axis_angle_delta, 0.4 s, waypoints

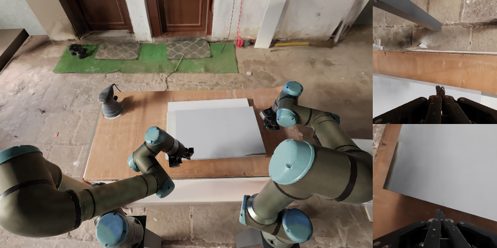R 493 -379 133, 1 8 -100, 96 29 3, 0. L 332 53 131, 10 -42 -90, 0 91 -42, 0. Camera -90 46 1075, 55 1 -83, -2 -100 -3

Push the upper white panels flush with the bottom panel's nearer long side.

right position: -6.4 1.7 0.1; rotation: -0.08 -0.13 0.99 29.5
left position: 0.0 0.0 0.0
